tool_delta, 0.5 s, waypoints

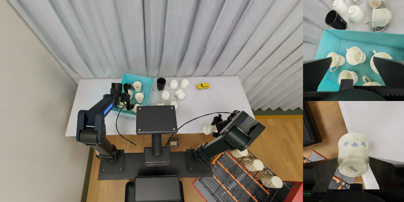R 399 901 262, -22 97 10, 27 -4 96, 59. L -111 814 464, 50 73 47, 9 49 -87, 83. Camera 993, 0 88 47, 100 0 0

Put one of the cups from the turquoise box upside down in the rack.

R323415545502450513459 L429510482470447475497
